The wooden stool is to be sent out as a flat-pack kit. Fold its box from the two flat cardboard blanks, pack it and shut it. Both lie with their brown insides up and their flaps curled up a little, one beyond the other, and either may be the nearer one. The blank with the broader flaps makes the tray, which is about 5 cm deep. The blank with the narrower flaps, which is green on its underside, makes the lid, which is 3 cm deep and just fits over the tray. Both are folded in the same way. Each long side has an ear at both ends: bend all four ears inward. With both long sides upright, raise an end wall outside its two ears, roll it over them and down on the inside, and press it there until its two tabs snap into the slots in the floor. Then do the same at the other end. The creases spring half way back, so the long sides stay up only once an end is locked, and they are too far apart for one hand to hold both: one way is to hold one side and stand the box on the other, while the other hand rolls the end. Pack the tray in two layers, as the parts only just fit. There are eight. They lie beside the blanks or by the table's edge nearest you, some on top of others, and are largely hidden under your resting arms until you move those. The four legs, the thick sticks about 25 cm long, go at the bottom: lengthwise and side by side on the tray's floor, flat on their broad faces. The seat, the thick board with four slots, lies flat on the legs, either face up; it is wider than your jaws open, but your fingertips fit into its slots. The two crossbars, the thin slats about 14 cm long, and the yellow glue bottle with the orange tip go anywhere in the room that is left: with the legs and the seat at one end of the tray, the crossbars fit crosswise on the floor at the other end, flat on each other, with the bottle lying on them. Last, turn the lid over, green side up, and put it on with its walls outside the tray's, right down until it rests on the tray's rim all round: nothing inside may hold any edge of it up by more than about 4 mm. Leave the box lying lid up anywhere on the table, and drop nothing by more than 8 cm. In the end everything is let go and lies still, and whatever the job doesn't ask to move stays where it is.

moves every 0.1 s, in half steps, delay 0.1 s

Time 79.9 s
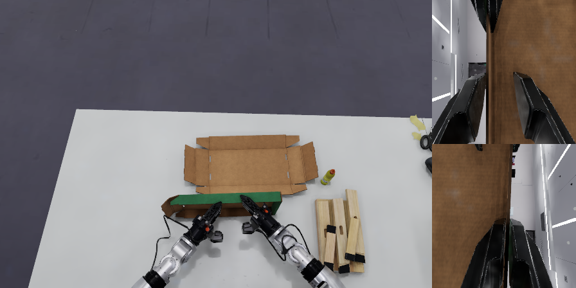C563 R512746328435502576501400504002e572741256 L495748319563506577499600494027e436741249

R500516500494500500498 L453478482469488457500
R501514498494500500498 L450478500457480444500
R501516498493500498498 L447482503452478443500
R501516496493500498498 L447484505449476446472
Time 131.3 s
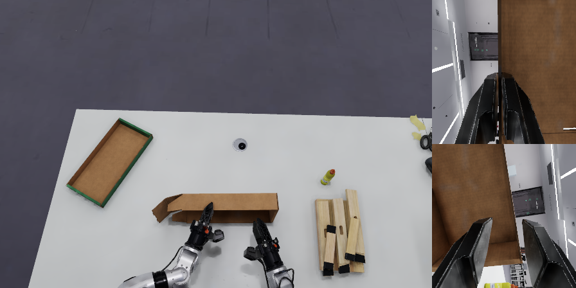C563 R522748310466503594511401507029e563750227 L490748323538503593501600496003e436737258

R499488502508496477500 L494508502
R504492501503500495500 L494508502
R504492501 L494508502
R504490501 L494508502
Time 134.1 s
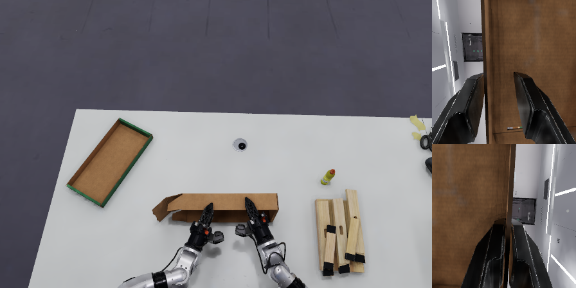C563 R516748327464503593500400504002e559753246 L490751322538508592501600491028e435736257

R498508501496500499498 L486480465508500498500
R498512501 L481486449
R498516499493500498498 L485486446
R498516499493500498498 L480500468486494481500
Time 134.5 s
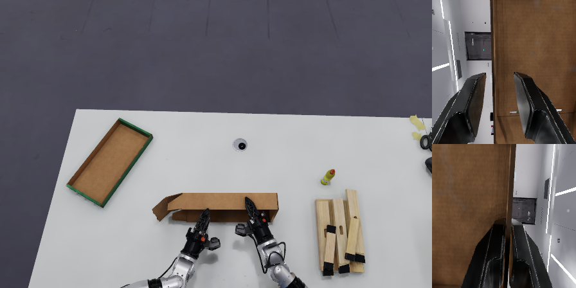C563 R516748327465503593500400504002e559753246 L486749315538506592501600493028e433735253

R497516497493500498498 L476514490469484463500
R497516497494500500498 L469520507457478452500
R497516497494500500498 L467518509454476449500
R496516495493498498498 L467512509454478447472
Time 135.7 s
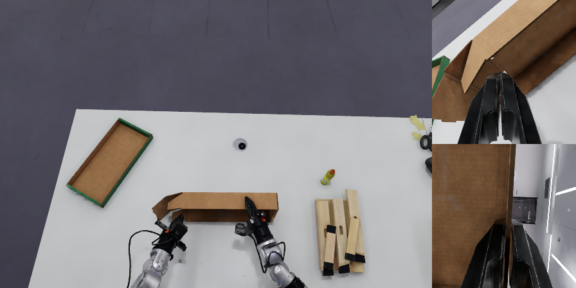C563 R516748327465504594500400504002e559753246 L463748314533545583581531451000e430734236

R499512498 L405430488476486430500
R499510498 L435452491486490452500
R499512498 L467472495495494476500
R499510498 L493490498500498492500
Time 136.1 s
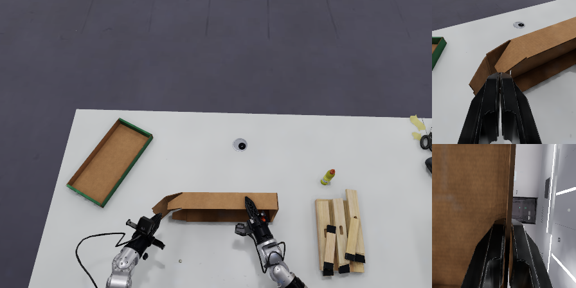C563 R516748327465504594500400504002e559753246 L451740312540542581589502455000e429732233

R499512498 L495498497
R499512498 L496498499
R499510498 L496498499
R499510498
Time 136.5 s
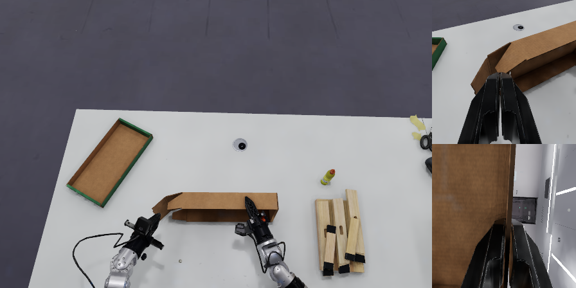C563 R516748327465504594500400504002e559753246 L451739312540541582590500455000e429731232

R499512498
R499512498
R499510498
R499510498
R499510498
R499512498
R499510498 L512512521498494501500
R499512498 L525524543496486501500
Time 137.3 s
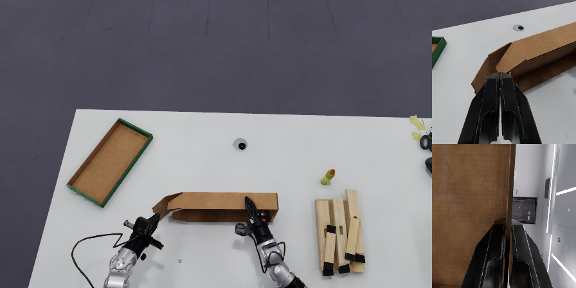C563 R516748327465504594500400504002e559753246 L451739313540541582590500457000e430732235

R499510498 L534538555494482502500
R499510498 L536550554490480501500
R499512498 L530564531490488501500
R499510498 L523578508492496502500
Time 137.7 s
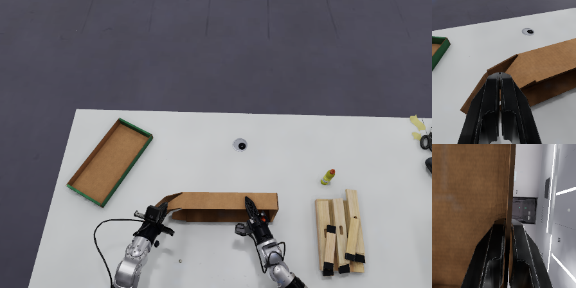C563 R516748327465504594500400504002e559753246 L457745323531543585594498466000e432737242

R499510498 L520566498
R499512498 L528544502
R499510498 L535526500
R499512498 L535518500
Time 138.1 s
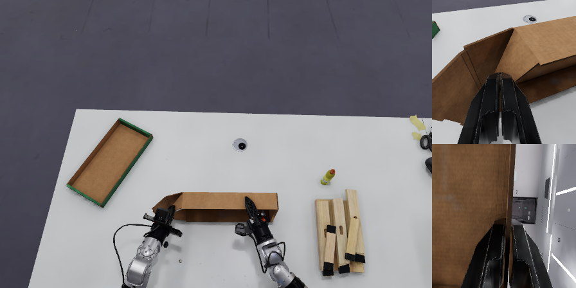C563 R516748327465504594500400504002e559753246 L460755322530545584595499467000e434741242

R499512498 L527508499
R499510498 L519500501
R499510498 L498502484502508501500
R499512498 L482508466502512499500
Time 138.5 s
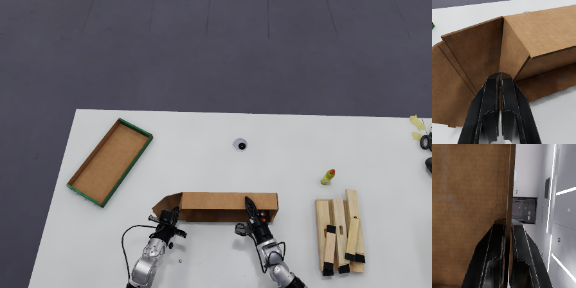C563 R516748327465504594500400504002e559753246 L462758321530546583594499467000e435741240

R499510498 L467506457502516501500
R499510498 L463498465504516501500
R499512498 L471530479501512504500
R499510498 L481564491497506505500
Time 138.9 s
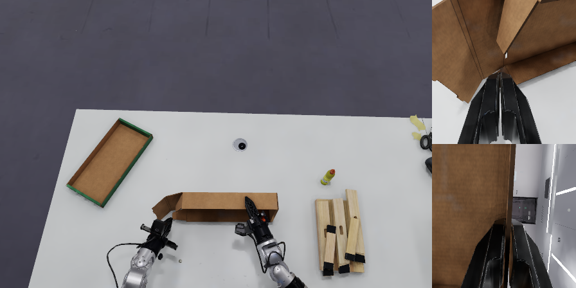C563 R516748327465504594500400504002e559753246 L455762313536549580591498460000e434739232

R499512498 L488592495493502506500
R499510498 L493606491490502507500
R499510498 L504586505493504506500
R499512498 L513568515497504503500
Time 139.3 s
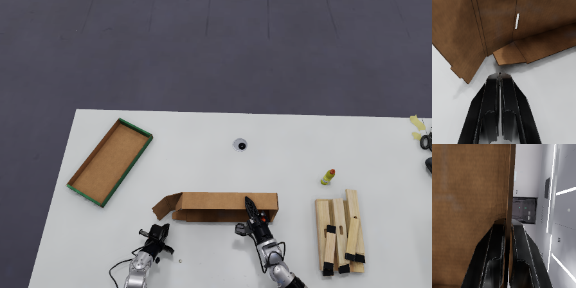C563 R516748327465504594500400504002e559753246 L452778313534554577592499460000e436741232

R499510498 L514538513
R499510498 L511520503
R499512498 L516504520
R499512498 L523500543
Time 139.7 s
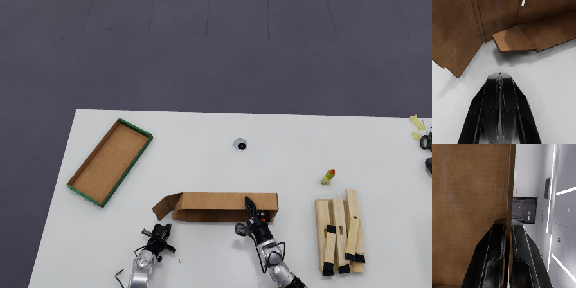C563 R516748327465504594500400504002e559753246 L453783315534554577592499460000e438744236

R499512498 L527494538504502499500
R499512498 L528490517502498499500
R499510498 L535478507506498498500
R499510498 L546468508508498498500
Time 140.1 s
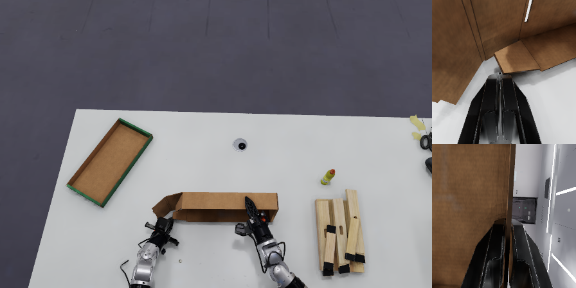C563 R516748327465504594500400504002e559753246 L456782320533553578592500462000e439746239

R499512498 L550468507511498495500
R499512498 L549472505511498495500
R499510498 L542478502511500495500
R499510498 L536482502510500497500
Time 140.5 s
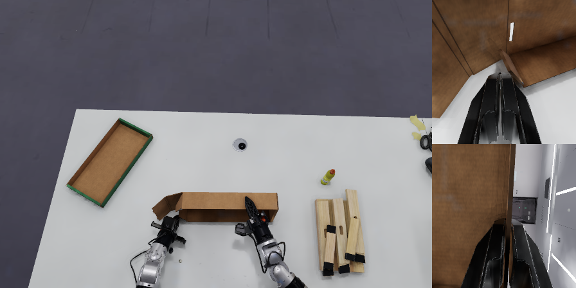C563 R516748327465504594500400504002e559753246 L462778321531549582594499465000e441747238

R499510498 L525488501508500498500
R499512498 L521490502506502500500
R499510498 L509480479506510498500
R499510498 L498470455508518498500
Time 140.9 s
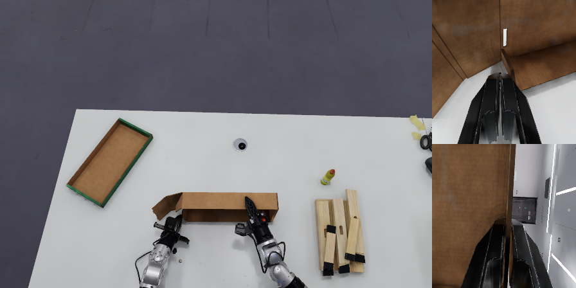C563 R516748327465504594500400504002e559753246 L462778320530548582594500466000e441747235

R499512498 L490458443509522495500
R499512498 L491448448513522494500
R499510498 L502458470513514494500
R499510498 L509470493511508495500
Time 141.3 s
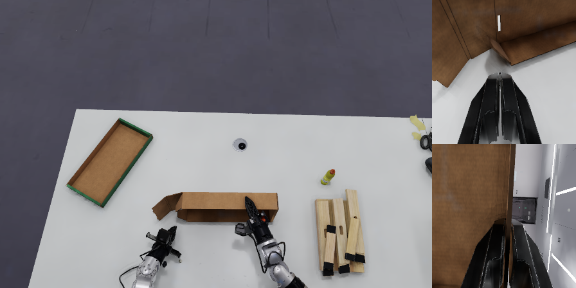C563 R516748327465504594500400504002e559753246 L458774309538546580590499457000e438742228

R499512498 L514480504507504496500
R499510498 L511490503
R499510498 L511490501
R499512498 L511492501
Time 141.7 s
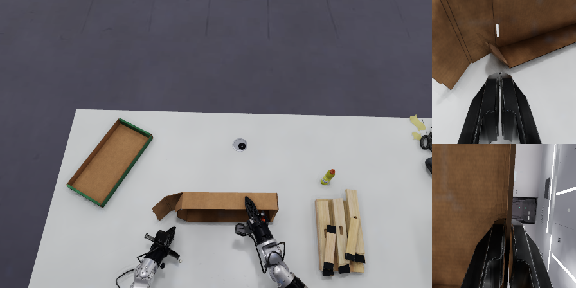C563 R516748327465504594500400504002e559753246 L458772310539544581590499456000e437741227

R499512498 L509494502
R499512498 L506498500
R499510498 L504498501
R499510498 L504500499
